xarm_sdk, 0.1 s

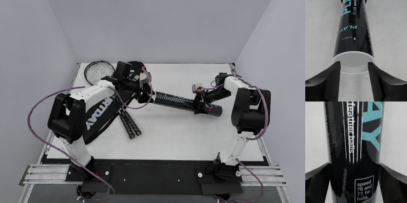R 335 -230 85, 1 78 -63, 100 0 2, 68. L 340 6 177, -1 -93 -35, -100 0 4, 47. Camera -163 -7 854, 57 1 -82, 1 -100 -1
right.set_servo_cartesian([334.8, -229.8, 85.1, 178.0, -51.3, 91.6])
right.set_gripper_position(673)
left.set_servo_cartesian([339.5, 5.7, 177.2, 173.9, -69.1, -84.2])
left.set_gripper_position(463)

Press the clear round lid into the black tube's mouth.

right.set_servo_cartesian([332.2, -224.0, 89.3, 178.6, -53.3, 91.1])
right.set_gripper_position(394)
left.set_servo_cartesian([336.4, 11.7, 178.1, 172.5, -69.0, -82.9])
left.set_gripper_position(588)
